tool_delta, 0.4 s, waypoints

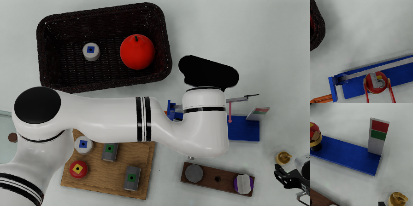R 289 947 148, -15 86 48, 95 0 30, 48. L 83 891 209, 5 98 17, 95 0 -30, 44. Camera 1025, 0 96 29, 100 0 0

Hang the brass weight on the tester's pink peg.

R493508500499499502499 L499499501500500500497
